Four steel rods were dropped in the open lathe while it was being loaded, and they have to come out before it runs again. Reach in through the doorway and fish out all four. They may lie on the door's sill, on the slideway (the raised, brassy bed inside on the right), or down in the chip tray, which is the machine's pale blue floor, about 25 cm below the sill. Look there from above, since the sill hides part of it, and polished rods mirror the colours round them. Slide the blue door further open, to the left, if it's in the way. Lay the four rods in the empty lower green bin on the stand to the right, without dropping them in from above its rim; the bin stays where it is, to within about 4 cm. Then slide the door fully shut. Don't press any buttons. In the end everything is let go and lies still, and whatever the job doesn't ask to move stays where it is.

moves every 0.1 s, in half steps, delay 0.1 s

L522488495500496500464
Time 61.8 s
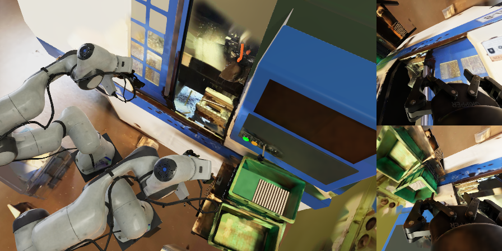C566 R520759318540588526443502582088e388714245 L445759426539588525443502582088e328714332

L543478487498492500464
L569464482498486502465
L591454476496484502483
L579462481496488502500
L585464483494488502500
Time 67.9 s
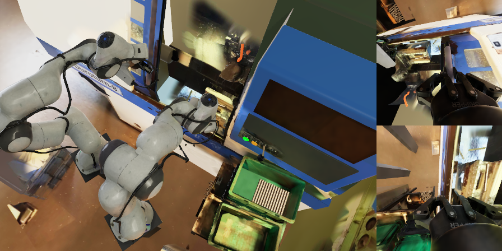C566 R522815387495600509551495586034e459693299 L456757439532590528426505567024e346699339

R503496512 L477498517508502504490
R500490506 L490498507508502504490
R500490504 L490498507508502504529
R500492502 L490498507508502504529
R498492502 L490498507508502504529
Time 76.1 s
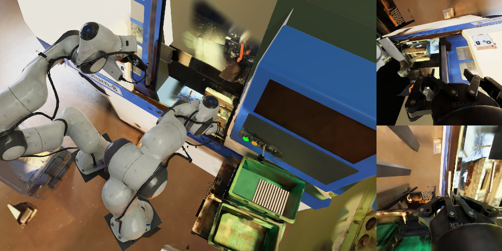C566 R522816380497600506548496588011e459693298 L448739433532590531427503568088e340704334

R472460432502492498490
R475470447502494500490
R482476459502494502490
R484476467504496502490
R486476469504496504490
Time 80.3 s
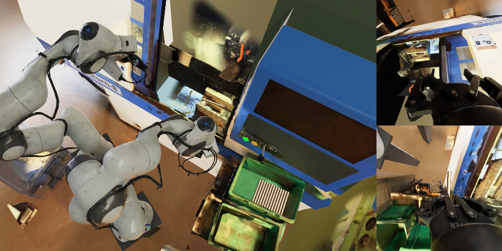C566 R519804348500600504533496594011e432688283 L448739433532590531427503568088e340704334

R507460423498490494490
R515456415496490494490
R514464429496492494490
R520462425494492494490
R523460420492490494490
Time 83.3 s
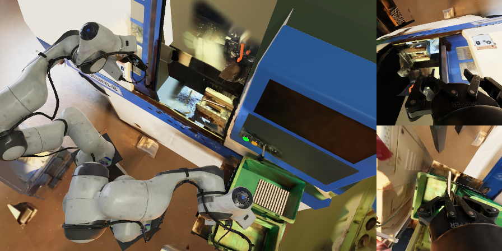C566 R544794274498600497506503600011e432688274 L448739433532590531427503568088e340704334

R566546430488486503490
R572552430490482505490
R576556433490478505490
R584560431492474504490
R573552442492480504490
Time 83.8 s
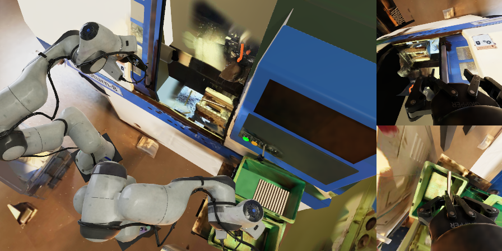C566 R553802264497600496494504600011e445688275 L448739433532590531427503568088e340704334

R575560447494478504490
R577566453496476504490
R583572453498472504490
R570562460498478504490
R570570460498478504490
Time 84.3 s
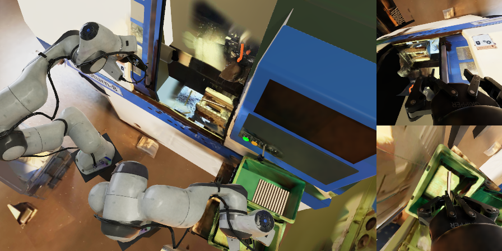C566 R562811257495600496478503598011e460691276 L448739433532590531427503568088e340704334

R572576462498478504490
R576584461500474502490
R564572466498480502490
R560580468498482502490
R558588472498482502490
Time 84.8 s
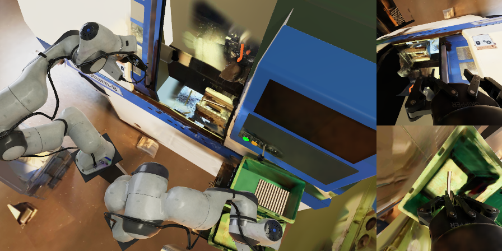C566 R570822252494600497465501594011e474696276 L448739433532590531427503568088e340704334

R559598474498480502490
R551582479498484502490
R545590483498486502490
R541588485498490500490
R537586488498490500490
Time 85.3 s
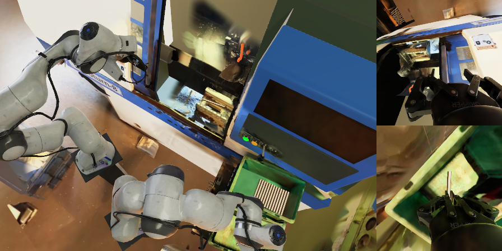C566 R575835249493600497456499590011e485702276 L448739433532590531427503568088e340704334

R531580488498492500490
R527566490498494500490
R526556492
R522548495
R520544495
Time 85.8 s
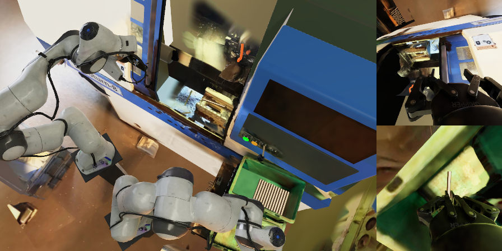C566 R577844248492600497454499589011e491707276 L448739433532590531427503568088e340704334

R518542495
R518542495
R518542495
R518542495
R518540495498496500490
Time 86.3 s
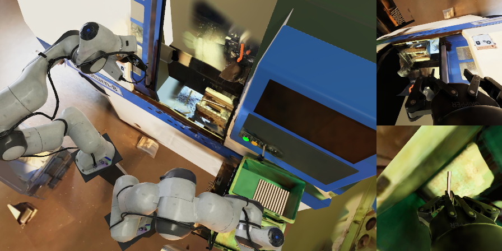C566 R577848248492600497453499589011e493709275 L448739433532590531427503568088e340704334

R518534495
R518528495
R518524497498498498514
R516522497498498498510
R512520497498498498510
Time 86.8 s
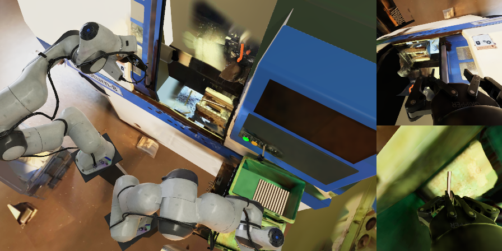C566 R578850248492600497452499588019e495710275 L448739433532590531427503568088e340704334

R510518497
R508518498
R506518498
R506518498
R506518498
R506518498
R506518498
R506518498
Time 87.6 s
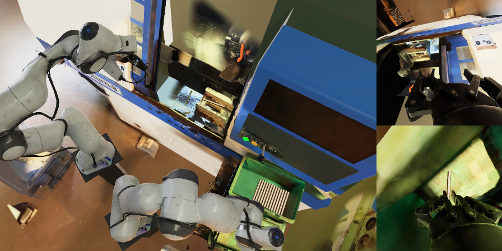C566 R579851248493600497452500588020e495711275 L448739433532590531427503568088e340704334

R504514498
R504508498
hold
hold
hold
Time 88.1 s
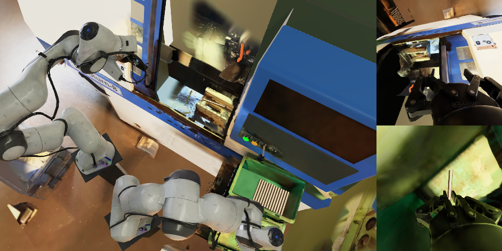C566 R579853248493600496452500588020e496712275 L448739433532590531427503568088e340704334

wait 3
R498460504
R496422506
R481378515500504500500
R461342524500506500500
R457368521
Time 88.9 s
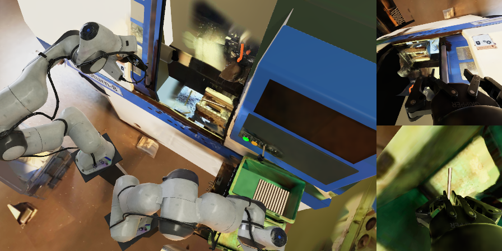C566 R582843249494600498452499588021e492708275 L448739434532590531427503568088e340704334

R428370528498508500500
R404378536496512500500
R379384547496516498500
R394412540496512498500
R383414547498514496500
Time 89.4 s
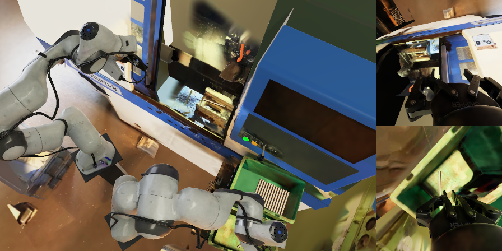C566 R573822256497600499457500590021e475697276 L448739434532590531427503568088e340704334

R385430547498514498500
R383438549496516498500
R385442553498514496500
R404456542498512498500
R407462546498512496513
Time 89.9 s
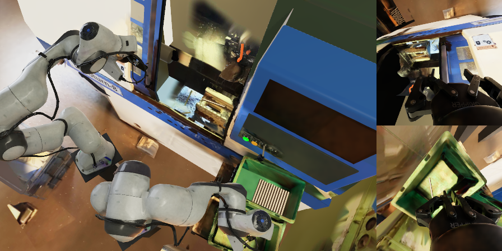C566 R559812264500600500463500593021e456690276 L448739434532590531427503568088e340704334

R407466550496514496513
R403466560496514496512
R417472551496512496500
R417472557498512496500
R418476561498514494500
